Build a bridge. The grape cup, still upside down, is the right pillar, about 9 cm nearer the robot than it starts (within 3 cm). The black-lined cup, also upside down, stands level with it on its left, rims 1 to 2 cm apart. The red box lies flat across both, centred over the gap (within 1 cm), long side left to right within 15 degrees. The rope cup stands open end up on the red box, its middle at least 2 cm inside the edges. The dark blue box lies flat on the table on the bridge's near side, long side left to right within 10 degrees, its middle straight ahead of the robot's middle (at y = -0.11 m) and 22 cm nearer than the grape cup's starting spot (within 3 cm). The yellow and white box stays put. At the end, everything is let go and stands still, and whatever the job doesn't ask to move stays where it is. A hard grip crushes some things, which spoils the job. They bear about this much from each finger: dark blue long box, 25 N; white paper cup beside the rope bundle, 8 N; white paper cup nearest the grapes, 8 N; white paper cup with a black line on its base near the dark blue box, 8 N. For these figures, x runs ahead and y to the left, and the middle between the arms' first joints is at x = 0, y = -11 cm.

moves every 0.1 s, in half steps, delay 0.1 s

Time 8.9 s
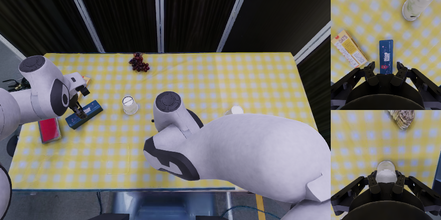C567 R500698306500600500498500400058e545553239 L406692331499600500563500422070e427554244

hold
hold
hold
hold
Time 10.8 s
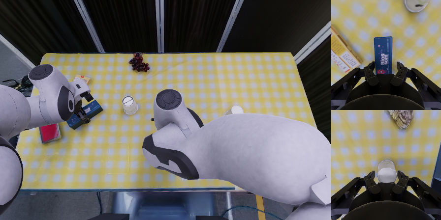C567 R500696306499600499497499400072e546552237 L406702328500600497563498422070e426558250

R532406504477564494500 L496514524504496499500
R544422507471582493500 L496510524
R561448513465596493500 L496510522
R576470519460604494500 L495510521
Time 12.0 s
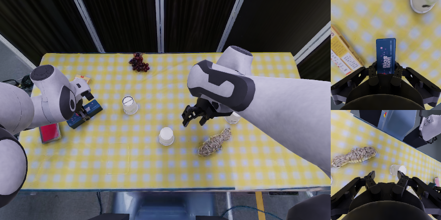C567 R527680313468587463409460485072e557552241 L406704331500600499564500423050e425560252

R573496531450588510500
R575496531449588512500
R575496530450586516500
R575498530450584518500
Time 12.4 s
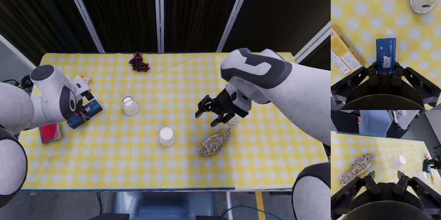C567 R539680317445576465417456534072e564556246 L406704331500600499564500423050e425560252

R575498530451580521500
R575498530451578523500
R575496530452576527500
R577496530451574529500
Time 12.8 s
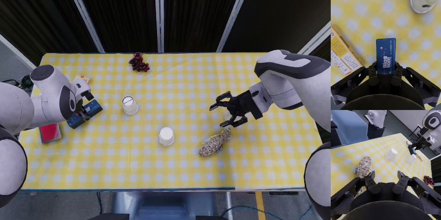C567 R549680320426564477442457569072e571559249 L406704331500600499564500423050e425560252

R579496529452574533500
R583496530453574538500
R583496530457572540500
R581496529460568543500
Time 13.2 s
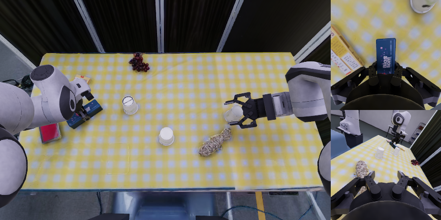C567 R562679326411545502486468594072e580563252 L406704331500600499564500423050e425560252

R576500526464566544500
R573504523467562547500
R558518517472558546500
R547528510474552547500
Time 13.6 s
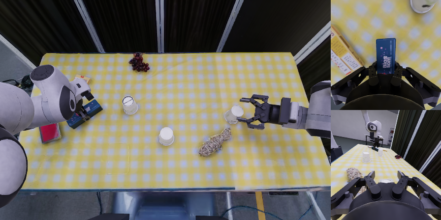C567 R575679331409527530526482595072e588567253 L406704331500600499564500423050e425560252

R528532503478540538500
R515528500482528530500
R502516499486514521500
R496502501490506514500
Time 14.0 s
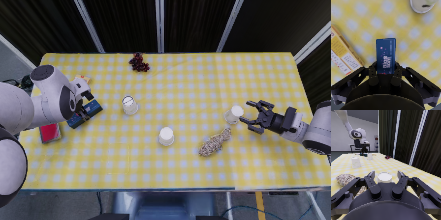C567 R581684332414515549549495587072e594572255 L406704331500600499564500423050e425560252

R494494500491500510500
R492490498492498508500
R495492497492498508500
R495492497494498507500
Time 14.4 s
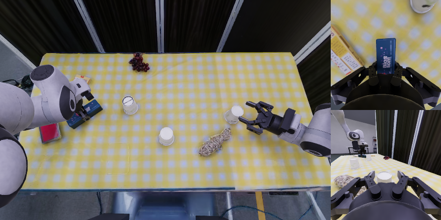C567 R581685332415513551551497586072e595573255 L406704331500600499564500423050e425560252

R497494497495498505500
R497496497
hold
hold
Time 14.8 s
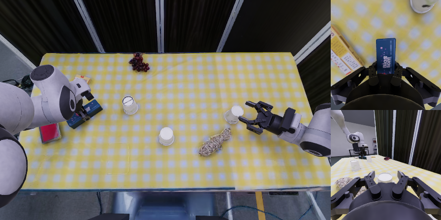C567 R581684332414512550551501586072e595573255 L406704331500600499564500423050e425560252

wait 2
L502490499
L505480497
L520450487500506500500
L537420476500510500500
L560390458500516500500
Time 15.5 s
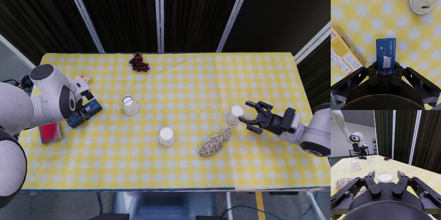C567 R581684332414512550551501586072e595573255 L406703332500600500563500423050e426559251

L579372442498520500500
L594366423498524501500
L599366412498526501500
L610392400500526502500
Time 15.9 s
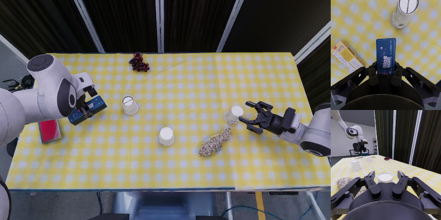C567 R581684332414512550550501586072e595573255 L417687329501600500556500417050e430551239

L617418392500526502500
L625452381499528504500
L633476377499526504500
L632488379499524504500
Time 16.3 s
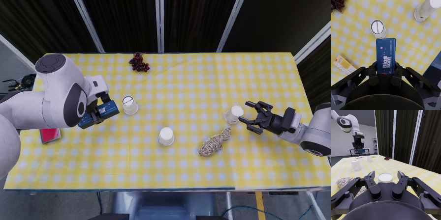C567 R580684332414512549550501587072e594573255 L432676320501600501545500411050e434545223

L629494384499522504500
L628494388500520502500
L630494389501520502500
L631496391501520502500
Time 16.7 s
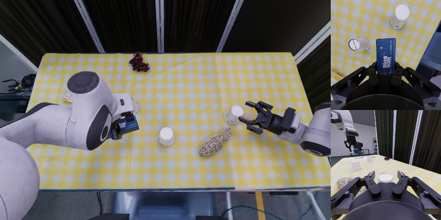C567 R580684332414513549550501587072e594573255 L453675305500600499531499405050e438543212

L631498391501520502500
L621520397502520500500
L612540403502518500500
L599574414504518501500
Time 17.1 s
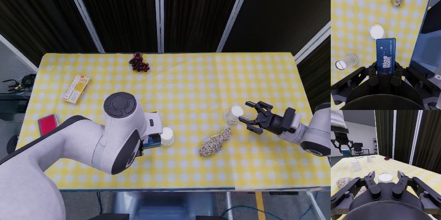C567 R580684332414513549550501587072e594573255 L475675292500600498518498402050e440543204

L590602422502518500500
L579618432500518500500
L573624440500516502500
L555614456500512502500
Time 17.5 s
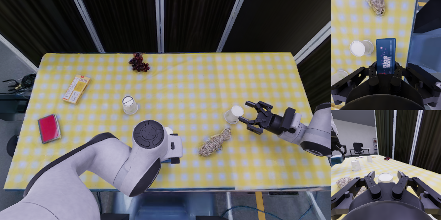C567 R580684332414513549550501587072e594573255 L491687279500600500505500400050e445544211

L546600466498508501500
L530574479
L519550490
L511528499
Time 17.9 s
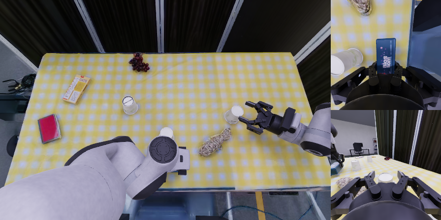C567 R580684332414513549550501587072e594573255 L497700274499600499499499400050e450547225

L503516503
L501508502
L502506500
L502506499
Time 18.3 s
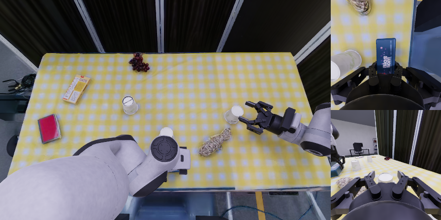C567 R580684332414513549550501587072e594573255 L498702274499600499499499400050e451548229

L501506496
L501506496
L501504496
hold
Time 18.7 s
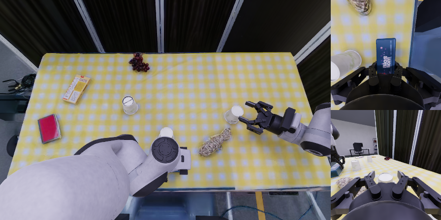C567 R580684332414513549550501587072e594573255 L498703274499600499500499400050e451549229

hold
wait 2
L498502500
L498508500
L498506500500500500516
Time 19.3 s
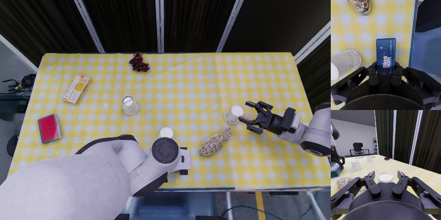C567 R580684332414513549550501587072e594573255 L498703274499600499500499400050e451549229

L499506498500500500516
L500494498500500500513
L500484498
L498452500
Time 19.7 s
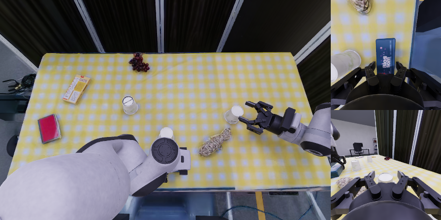C567 R580684332414513549550501587072e594573255 L498704274499600500500500400066e451549229

L498420501
L486386513
L474364522
L452376552
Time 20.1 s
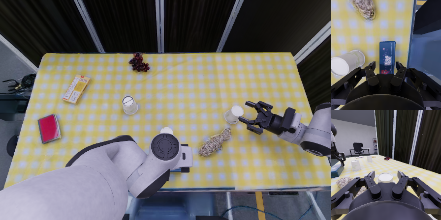C567 R580684332414513549550501587072e594573255 L499696276500600500502500400066e449546222

L435398576
L416438602498504501509
L407470623494502500509
L405492628494504500506
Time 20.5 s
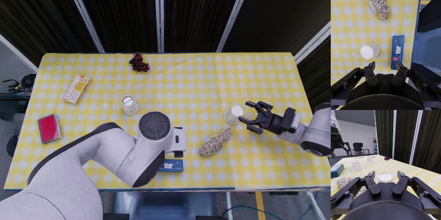C567 R580684332414513549550501587072e594573255 L491681289500600503502503400072e444544212

L410502632492504500500
L418508636492506500500
L421510641492506500500
L422514645491506502500
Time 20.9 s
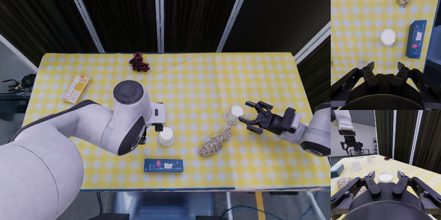C567 R580684332414513549550501587072e594573255 L478680306500600504503504400075e442545219

L421518647491506502500
L427528640492506500500
L430536635492506500500
L448536606492506498500
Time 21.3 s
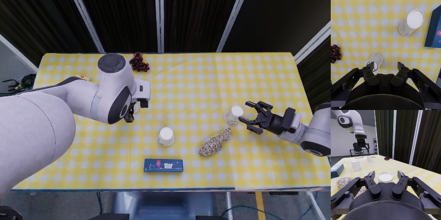C567 R580684332414513549550501587072e594573255 L463682330499600504503504400075e440550236

L465530580492506498500
L486518548492506498500
L500504525492508500500
L506494510494508500500
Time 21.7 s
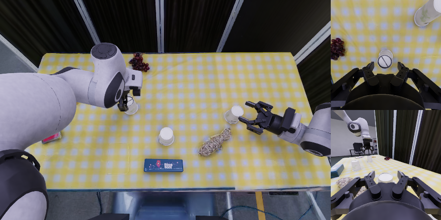C567 R580684332414513549550501587072e594573255 L456687341500600503503503400075e438555246

L507488504494506499500
L506488500494506499500
L507488498494506499500
L507490498496504499500
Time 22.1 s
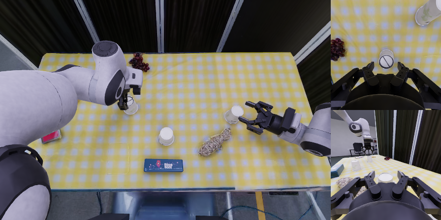C567 R580684332414513549550501587072e594573255 L456688342499600502502502400075e438556248

L509492498
L507496498
L503498497
hold
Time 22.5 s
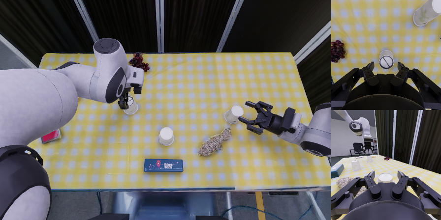C567 R580684332414513549550501587072e594573255 L457686342499600500499500400075e438556248

hold
hold
hold
hold
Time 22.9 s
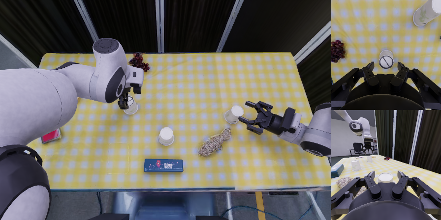C567 R580684332414513549550501587072e594573255 L457686342499600500500500400075e438556248

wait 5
L500506500
L500512502
L500514502
L501520504
L500524508
L499526510
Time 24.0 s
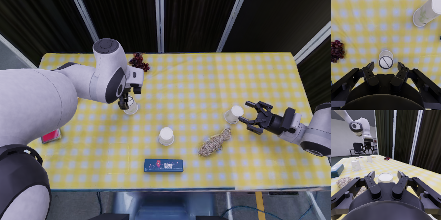C567 R580684332414513549550501587072e594573255 L457687342500600499500499400075e438556248

L501528511
L500528515
L500526516
L500528516
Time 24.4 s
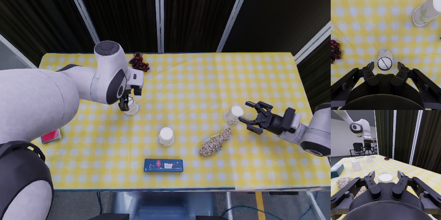C567 R580684332414513549550501587072e594573255 L457689341500600498500498400075e438557249

L500528516
L499528518
L499528518504500499483
L497530518504500499483
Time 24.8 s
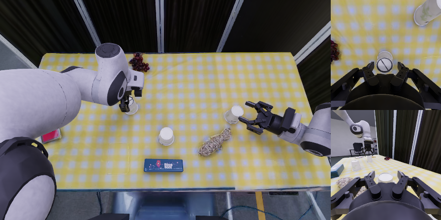C567 R580684332414513549550501587072e594573255 L457692341500600498500498400073e438558251

L497526518504500499487
L497528518
L499528518
L499528518
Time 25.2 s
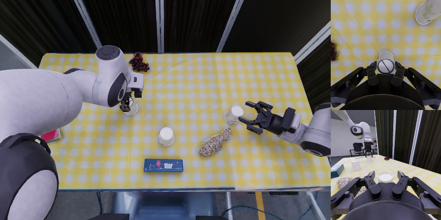C567 R580684332414513549550501587072e594573255 L457694341501600498500498400058e438559252

L499530518
L499528518
L499528518
L497526520
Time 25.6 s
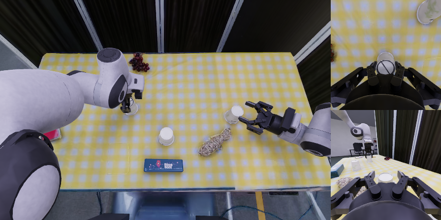C567 R580684332414513549550501587072e594573255 L457697341501600498500498400058e438560253

L497524520
L497522520
L497522520
L497526520
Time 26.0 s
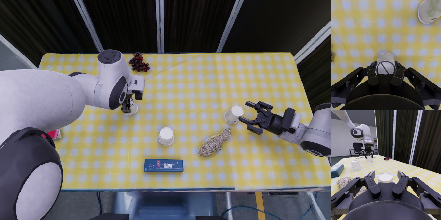C567 R580684332414513549550501587072e594573255 L458698341501600498500498400058e438561254

L497528520
L497532520
L500500500500500500500
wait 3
L500494498
L503490495
L518480471
L531474450
L551474414
L566476387
L575480369
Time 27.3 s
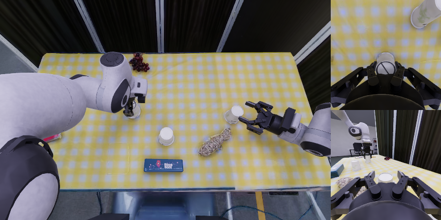C567 R580684332414513549550501587072e594573255 L461697337502600497499497400058e439559252

L578484363
L573490370506496501500
L564494380506496501500
L546504409506496500500
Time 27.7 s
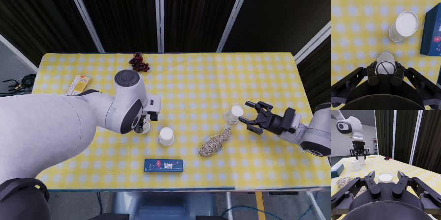C567 R580684332414512549550501587072e594573255 L475695316501600495498495400058e443552241

L531512434506496500500
L515514465506494500500
L506516485506494500500
L503510497506494500500
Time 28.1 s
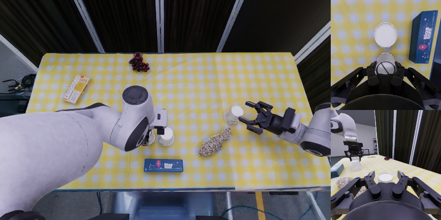C567 R580684332414512549550501587072e594573255 L479697305501600495498495400058e445550236

L503506503506496500500
L505506503506496500500
L505504503506496500500
L503504503506496500500
